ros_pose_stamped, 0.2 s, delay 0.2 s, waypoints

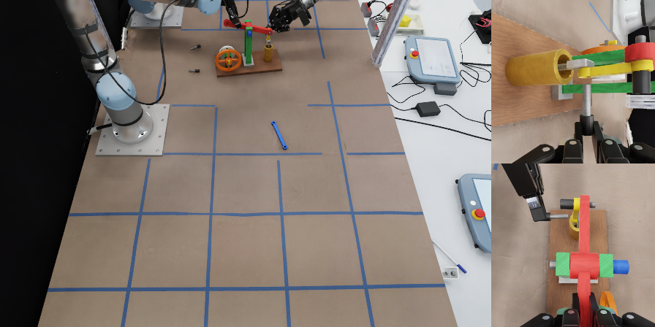R 406 -9 208, 32 6 -94, 13 -99 -2, 13. L 530 75 116, -80 -34 -49, -50 -7 86, 13. Camera 426 -1138 1018, 0 51 -86, 100 -1 0
right_pose: {position: {x: 0.4061, y: -0.0088, z: 0.2083}, orientation: {x: -0.984, y: -0.063, z: -0.165, w: 0.020}}
right_gripper: {position: 0.0125}
left_pose: {position: {x: 0.5304, y: 0.0754, z: 0.1158}, orientation: {x: 0.687, y: -0.522, z: -0.250, w: 0.440}}
left_gripper: {position: 0.0132}

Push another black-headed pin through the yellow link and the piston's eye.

right_pose: {position: {x: 0.4059, y: -0.0088, z: 0.2078}, orientation: {x: -0.984, y: -0.064, z: -0.165, w: 0.019}}
right_gripper: {position: 0.0002}
left_pose: {position: {x: 0.5304, y: 0.0734, z: 0.1158}, orientation: {x: 0.680, y: -0.527, z: -0.244, w: 0.448}}
left_gripper: {position: 0.0000}
